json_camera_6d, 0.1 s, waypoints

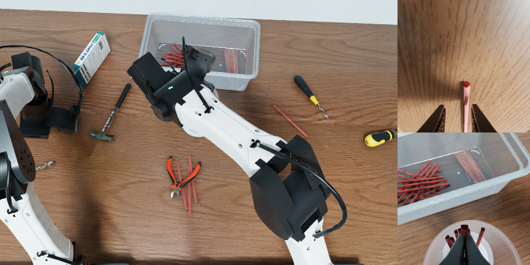R 2 -111 812, 33 -34 88, 91 38 -19, 2. L -425 -5 913, -35 41 84, 10 91 -40, 21. Camera 858, 0 -40 -91
{"right": {"position": [0.002, -0.111, 0.812], "rotation": [0.271, -0.861, -0.431, 0.905, 0.380, -0.189], "gripper": 0.002}, "left": {"position": [-0.425, -0.005, 0.913], "rotation": [0.933, 0.058, 0.355, 0.096, 0.911, -0.401], "gripper": 0.021}}

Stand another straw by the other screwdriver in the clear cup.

{"right": {"position": [0.005, -0.093, 0.826], "rotation": [0.293, -0.847, -0.443, 0.894, 0.407, -0.185], "gripper": 0.000}, "left": {"position": [-0.422, 0.007, 0.921], "rotation": [0.936, 0.061, 0.346, 0.095, 0.904, -0.416], "gripper": 0.022}}
